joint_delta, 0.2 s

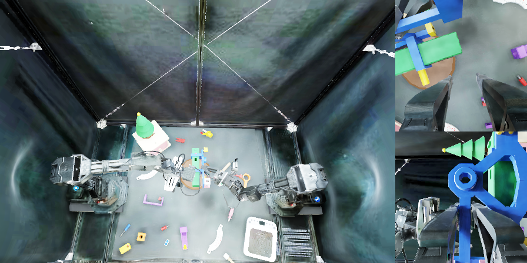R joints 6 4 49 47 -67 64, 93 -28 230, 58 81 5, 3 4 -100, 14. L joints 9 -7 16 -13 55 27, 25 64 226, -13 -45 -88, -97 24 2, 29. Camera -217 19 1256, 44 -1 -90, 1 -100 2

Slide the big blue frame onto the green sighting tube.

R470501500479507513486 L500500500500500500501
